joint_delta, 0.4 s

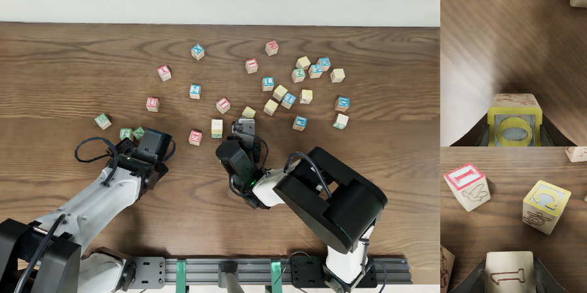R joints 44 118 39 40 36 27, 367 -34 21, 86 2 -52, 1 -100 -2, 30. L joints -19 84 34 -30 -17 -61, 245 221 32, 26 22 -94, 69 -72 2, 29. Camera 62 34 787, 32 -2 -95, 0 -100 2

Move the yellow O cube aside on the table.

R497508507514508488484 L500518478523493492485
